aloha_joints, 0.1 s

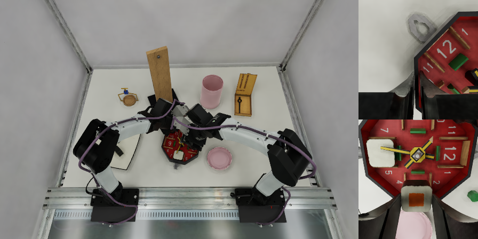R joints 47 91 61 -34 -15 -26, 214 -33 99, 12 49 -87, 97 -24 -1, 41. L joints -35 100 57 -14 13 20, 303 60 53, 29 -50 -82, -85 -52 2, 5. Camera -160 2 970, 49 3 -87, 0 -100 -3
[-0.611, 1.738, 0.988, -0.239, 0.230, 0.349, 0.06, 0.815, 1.584, 1.069, -0.597, -0.260, -0.455, 0.48]

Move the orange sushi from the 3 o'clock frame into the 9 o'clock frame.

[-0.611, 1.738, 0.988, -0.240, 0.230, 0.349, 0.32, 0.815, 1.584, 1.069, -0.597, -0.260, -0.455, 0.00]
